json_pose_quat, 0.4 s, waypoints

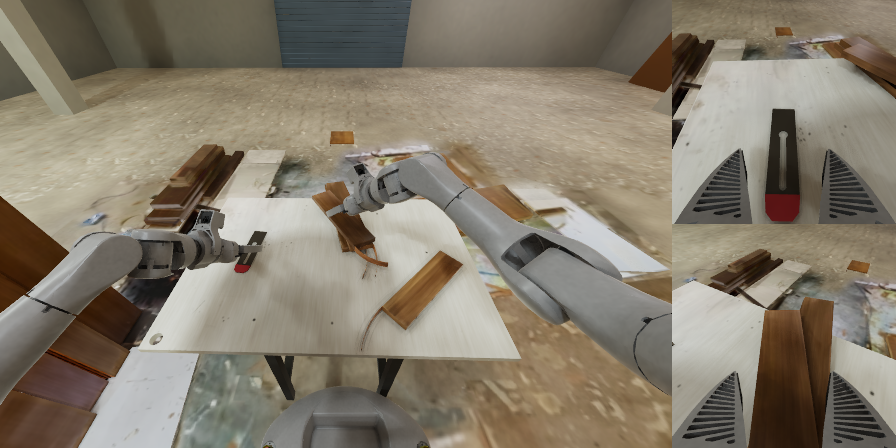R 731 2 95, 61 34 -71, 48 -88 0, 110. L 587 324 57, 69 -11 -71, -12 -99 3, 103. Base. Camera 55 24 629, 75 1 -67, 0 -100 -1
{"right": {"position": [0.731, 0.002, 0.095], "rotation": [0.094, -0.897, -0.231, -0.366], "gripper": 0.110}, "left": {"position": [0.587, 0.324, 0.057], "rotation": [0.035, 0.924, -0.053, 0.378], "gripper": 0.103}, "base": [0.000, 0.000, 0.000]}

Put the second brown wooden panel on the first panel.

{"right": {"position": [0.733, 0.004, 0.098], "rotation": [0.095, -0.897, -0.229, -0.366], "gripper": 0.112}, "left": {"position": [0.589, 0.331, 0.058], "rotation": [0.033, 0.923, -0.055, 0.378], "gripper": 0.105}}
